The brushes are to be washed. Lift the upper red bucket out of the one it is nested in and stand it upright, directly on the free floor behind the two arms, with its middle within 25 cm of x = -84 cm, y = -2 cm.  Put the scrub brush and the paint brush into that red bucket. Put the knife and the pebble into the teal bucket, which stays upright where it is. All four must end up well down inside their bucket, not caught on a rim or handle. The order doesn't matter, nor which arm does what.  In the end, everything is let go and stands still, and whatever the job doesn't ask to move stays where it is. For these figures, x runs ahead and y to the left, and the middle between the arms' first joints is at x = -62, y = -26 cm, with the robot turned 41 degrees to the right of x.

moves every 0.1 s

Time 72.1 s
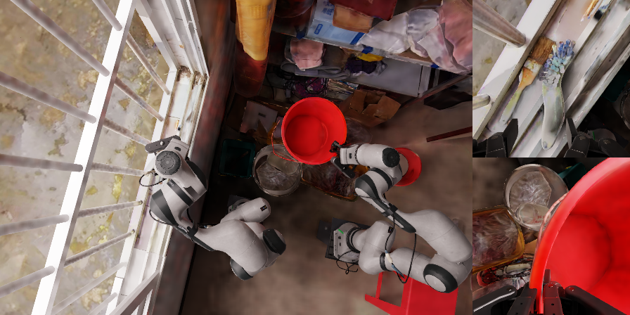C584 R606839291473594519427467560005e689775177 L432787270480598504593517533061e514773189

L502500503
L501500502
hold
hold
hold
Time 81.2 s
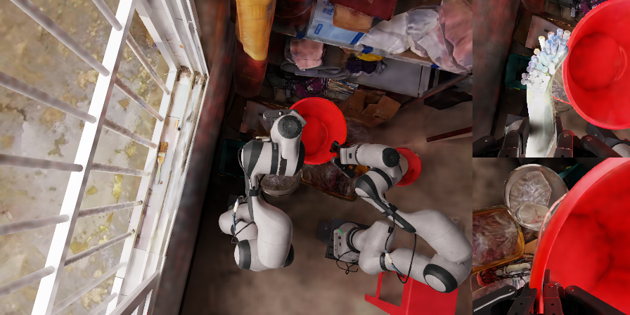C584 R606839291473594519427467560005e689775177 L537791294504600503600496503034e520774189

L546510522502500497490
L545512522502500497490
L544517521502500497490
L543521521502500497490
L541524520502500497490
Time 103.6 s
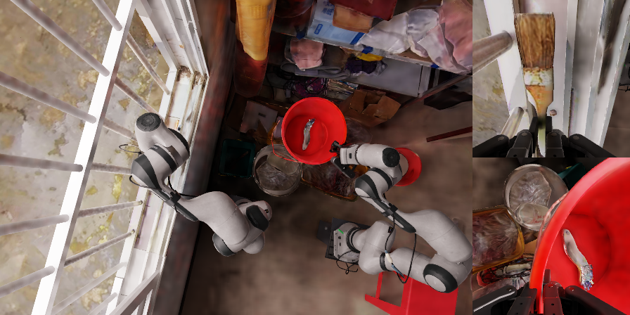C584 R606839291473594519427467560005e689775177 L418786269482593469596510474013e499769211

L497494497
L497494497
L497494497
L497494497
L497495497
L498496498
L498497499
L499498499
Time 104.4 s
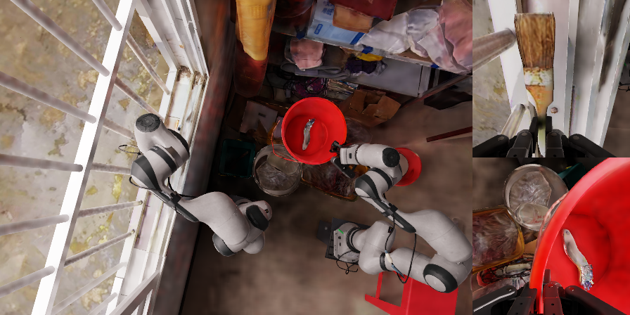C584 R606839291473594519427467560005e689775177 L417785268481593469596511474013e499769211

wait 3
L514499496
L529499493
L531499493
L540501494
L545504493
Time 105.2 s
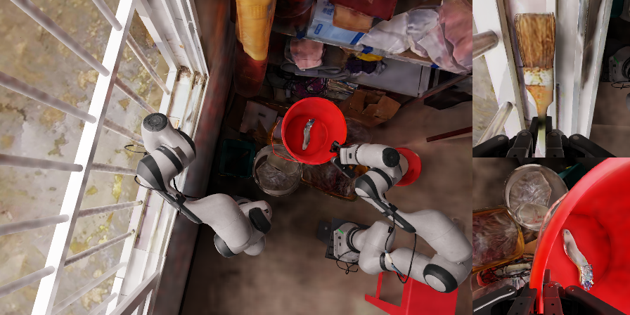C584 R606839291473594519427467560005e689775177 L425783267482593468596510474013e501769209

L551507494502500501490
L555509499503501500490
L557511503504501499490
L558513507505501497490
L558514511505501496490
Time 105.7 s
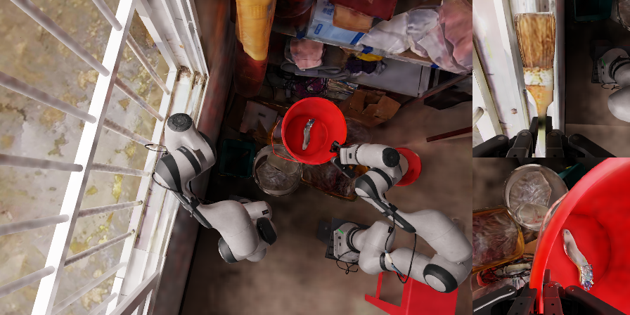C584 R606839291473594519427467560005e689775177 L442783268481593469595510472013e505770202

L557514514505502496490
L556514515505502496490
L556513516505502496490
L557513516505501495490
L557512515505501495490
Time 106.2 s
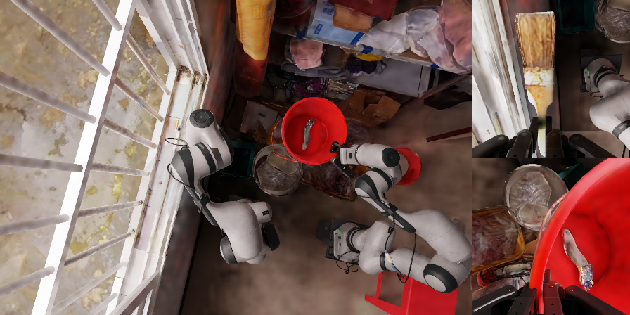C584 R606839291473594519427467560005e689775177 L458784273484595473594507468013e507770200

L557512515505501495490
L556511514505501495490
L556511514505501496490
L556511514504501496490
L557511514504501495490
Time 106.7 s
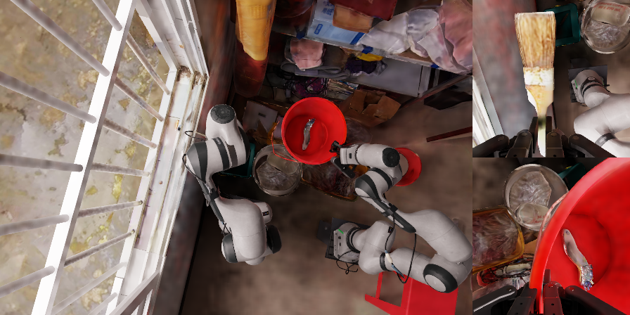C584 R606839291473594519427467560005e689775177 L477786280487596477593504464013e509770199

L557510514504501495490
L556510514505501495490
L556510514505501495490
L555510516505501495490
L555510518505500496490
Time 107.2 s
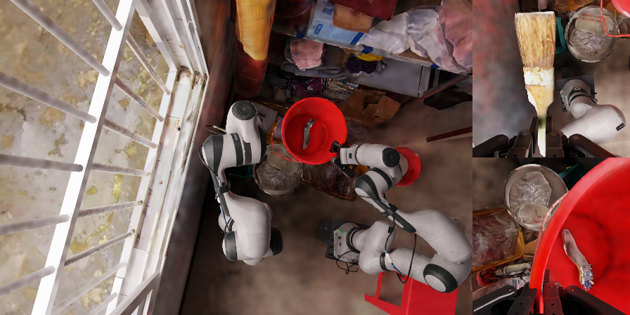C584 R606839291473594519427467560005e689775177 L495787285491598480591500459013e510770199

L555510520506500496490
L555510521505500495490
L556509521505500495490
L556509522505500495490
L556507522505500495490
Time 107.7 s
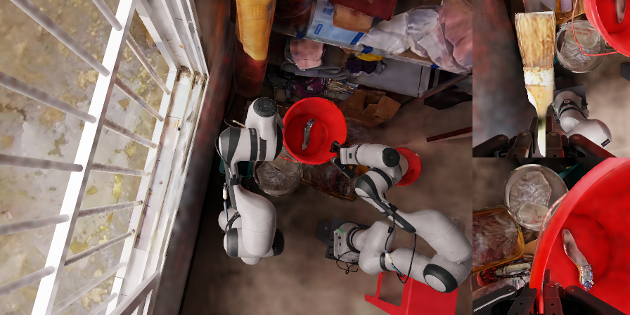C584 R606839291473594519427467560005e689775177 L512789291493598484590499455013e511770201

L556506522505500495490
L557505522505500494490
L557503522506500494490
L557503522505500494490
L558504522505500494490
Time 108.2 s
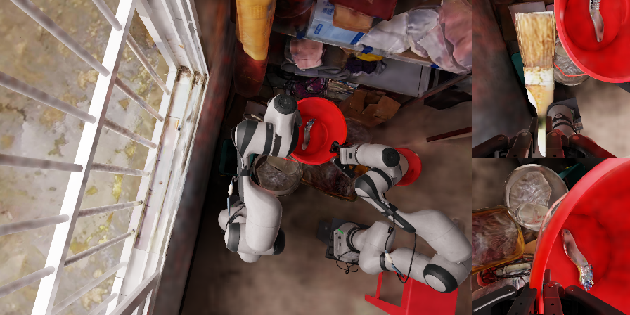C584 R606839291473594519427467560005e689775177 L529791297496599488587497451013e512770204

L558504522505500494490
L558507522505500494490
L558510521504499494490
L557512520504499494490
L556517518504499494490
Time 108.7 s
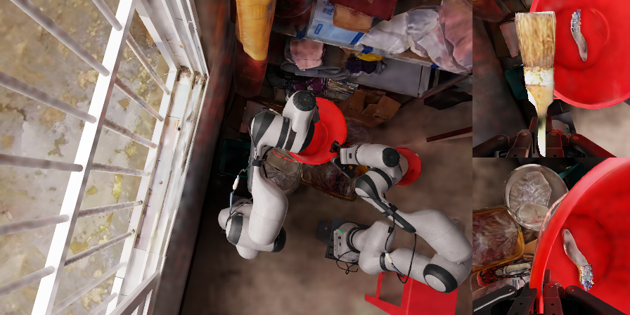C584 R606839291473594519427467560005e689775177 L545794303499600492585497448013e513769208

L555521517504499495490
L553524515503499495490
L549532512503498495490
L546538510502498495490
L542542508502497495490
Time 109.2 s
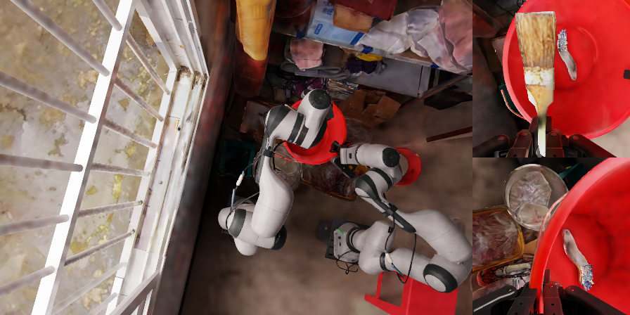C584 R606839291473594519427467560005e689775177 L561803310502600496582496443013e514769212

L537546505502497495490
L533549503502497495490
L530551501502496496490
L525553498502496496490
L521554496502495497490
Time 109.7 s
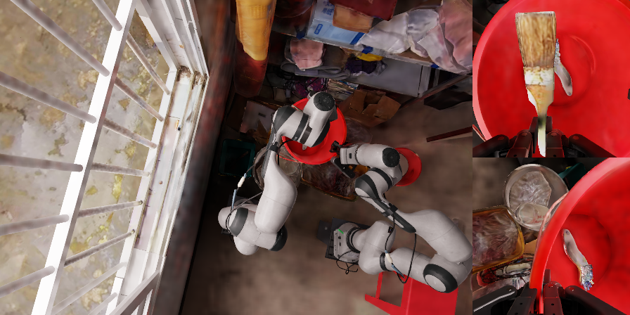C584 R606839291473594519427467560005e689775177 L571819314504600497581495441013e515769212

L518554494502495497490
L514555492502494497490
L511555491502494497490e497501483
L509555490502494497490e496501483
L507554489502494498490
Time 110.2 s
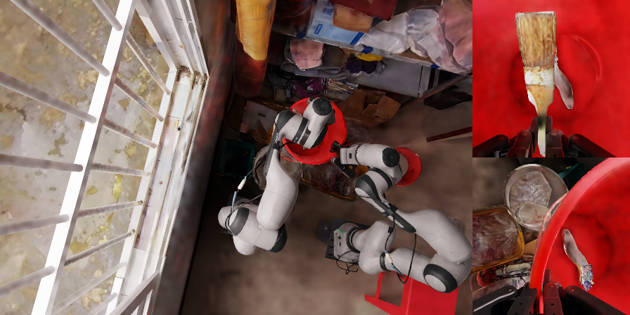C584 R606839291473594519427467560005e689775177 L575838314504600496580494441013e515769211

L505554490502494498490
L505554491502494498490
L504552491502494497490
L505547492502494497490
L506541492501494497490
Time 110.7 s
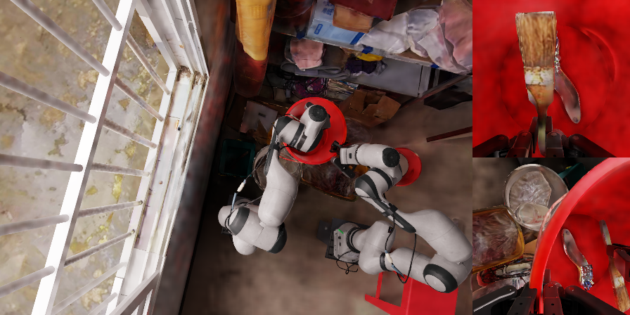C584 R606839291473594519427467560005e689775177 L575853313504600497580495441013e515769211

L506535492501494497490
L507529493501494497490
L506523493501494497490
L506519493501494497490
L506517493501494498490
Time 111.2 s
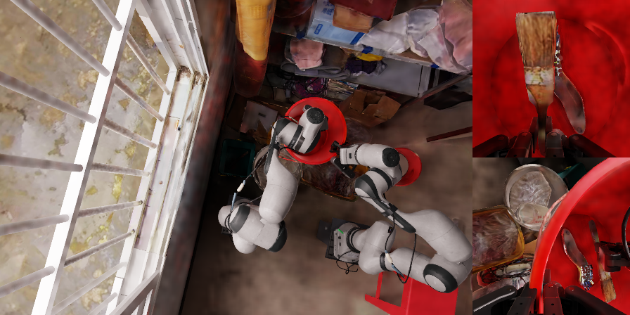C584 R606839291473594519427467560005e689775177 L576862313505600497580494441013e515769213

L506517493501494498490
L505517493501494498490
L504518493501494498490
L503518493501494498490
L503515493501494498522
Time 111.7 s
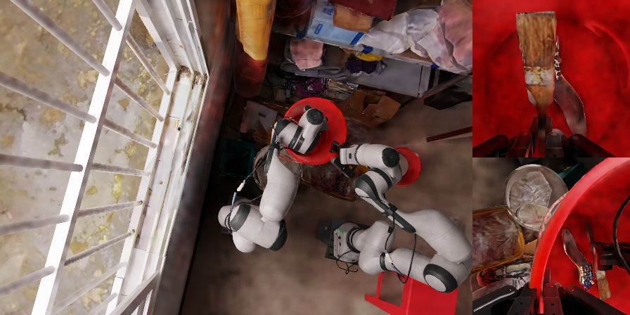C584 R606839291473594519427467560005e689775177 L576866313505600497580494440013e515769214

L502512493501493498521
L502510492501493498521
L502508493501494498513
L503507493501494498500
L503507494501494498500
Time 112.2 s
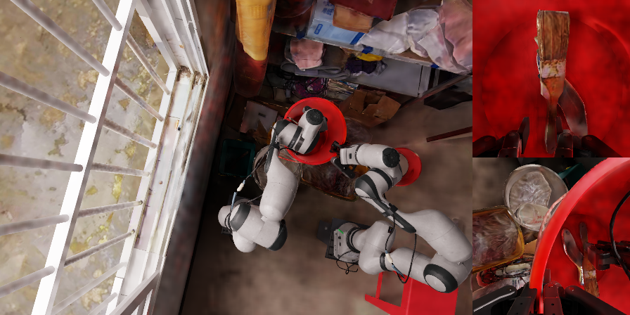C584 R606839291473594519427467560005e689775177 L576867313505600497580494441035e515769214

L503507494501494498500
L503507494501494498500
L503507494501494498500
L503507494501494498500
L502506493501495498500
L501503494501496499500
L499500496
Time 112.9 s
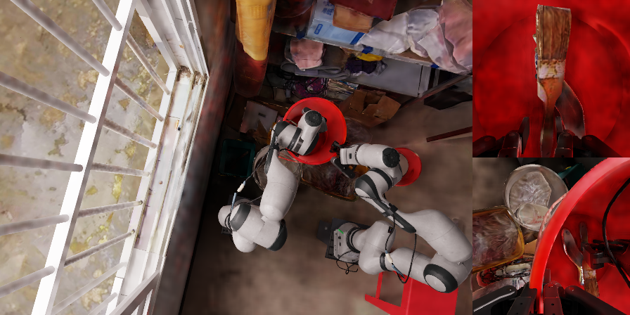C584 R606839291473594519427467560005e689775177 L577869312507600497583493444035e515769214

L499497497
L499496497
L499496497
L499497497
L498497497
L498497497
L498497497
L499497497
L499497497
L499497498
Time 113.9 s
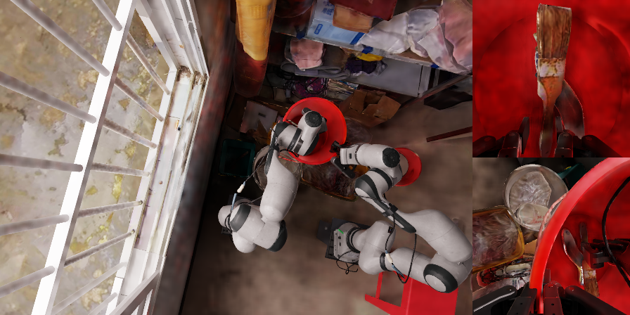C584 R606839291473594519427467560005e689775177 L577869312507600497583493445035e515769213

L499498498
L499498498
L499498498
L499498498
L499498499
L499498499
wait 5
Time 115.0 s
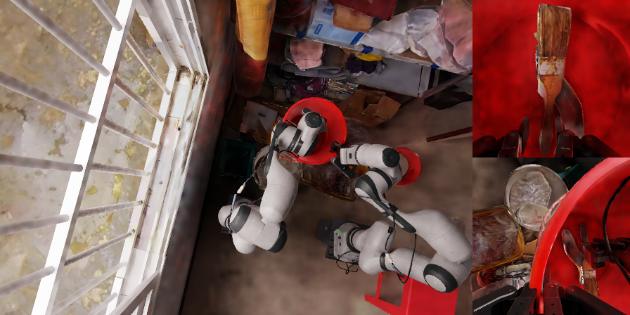C584 R606839291473594519427467560005e689775177 L577868311507600498583493445035e515769212

hold
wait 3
L499482500
L498464501
L496441501
L494423501
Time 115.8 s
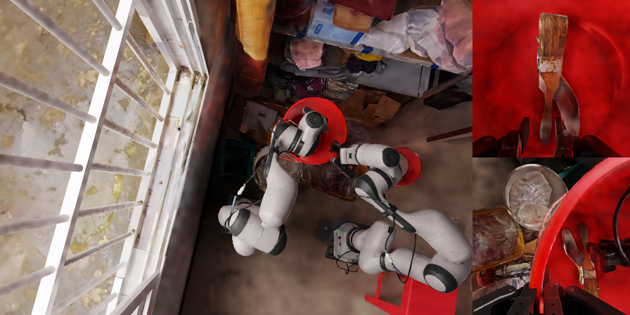C584 R606839291473594519427467560005e689775177 L577860311507600499584494445035e515770209

L493414501
L493412501
L491414501
L488416502498502501500
L480419500498504501500
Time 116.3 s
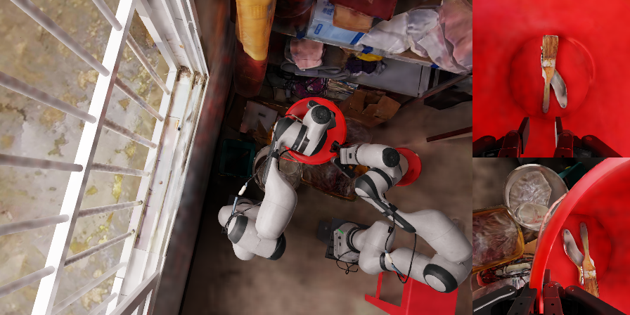C584 R606839291473594519427467560005e689775177 L575829310508600501584494445035e513770204

L472422498499506501500
L461428494499509502500
L454434491500510503500
L446442487500512504500
L441449484500514505500
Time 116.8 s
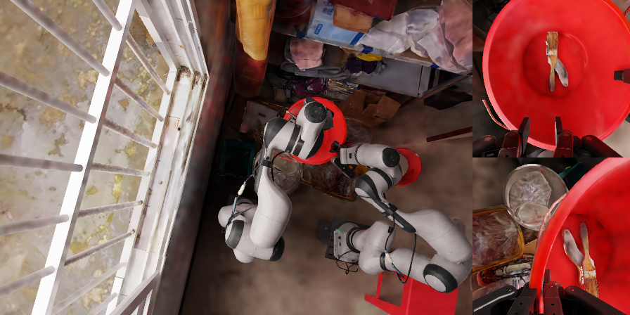C584 R606839291473594519427467560005e689775177 L563804306509600501578494438035e512770201

L440460484500514506500
L442468485500513506500
L446475486499512506500
L447480486499512506500
L446483485498513506500
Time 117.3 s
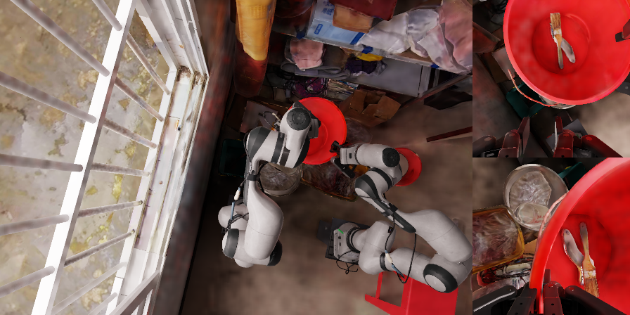C584 R606839291473594519427467560005e689775177 L546794299507600502568497427035e509771195

L446485485498513506500
L445486484498513506500
L445488483498513506500
L445489482498513506500
L445491481498513506500
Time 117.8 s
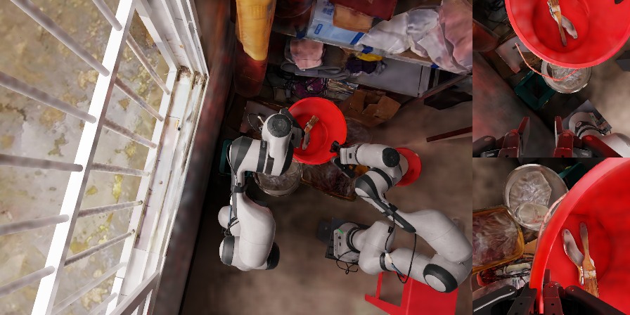C584 R606839291473594519427467560005e689775177 L529789293504600501557499418035e507772190

L445493481498513505500
L445494480497513505500
L446496479497513505500
L446498478497513505500
L447499478497513505500
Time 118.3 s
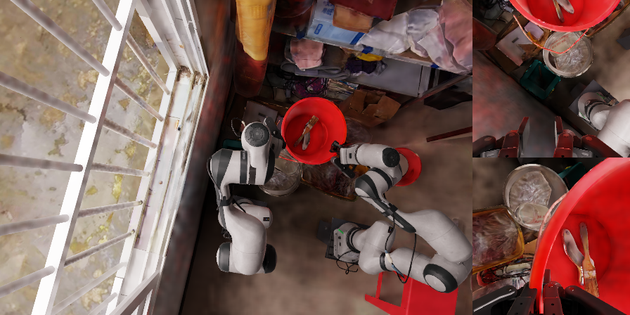C584 R606839291473594519427467560005e689775177 L513786287503600501545500411035e504774186

L447499477497513505500
L447499477497513505500
L448499476497514505500e480505491
L448499476497514505500e480505491
L449500476497514505500
